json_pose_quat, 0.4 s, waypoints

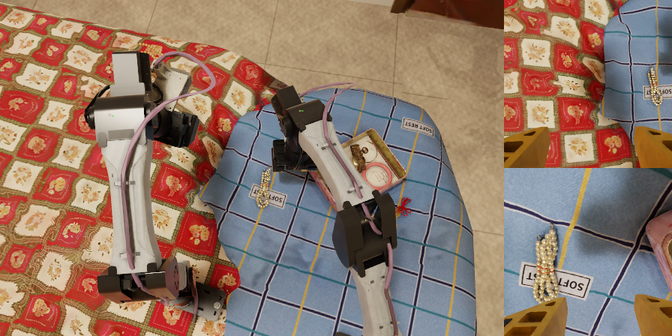R 353 75 98, -1 3 -100, 37 -93 -3, 47. L 271 311 322, 48 -2 -88, -2 -100 1, 58. Camera -68 33 1070, 37 13 -92, 32 -95 0
{"right": {"position": [0.353, 0.075, 0.098], "rotation": [0.015, -0.982, -0.189, 0.003], "gripper": 0.047}, "left": {"position": [0.271, 0.311, 0.322], "rotation": [0.006, 0.969, -0.007, 0.247], "gripper": 0.058}}

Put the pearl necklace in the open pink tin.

{"right": {"position": [0.313, 0.127, 0.067], "rotation": [0.037, -0.993, -0.113, 0.009]}, "left": {"rotation": [0.005, 0.969, -0.007, 0.248]}}
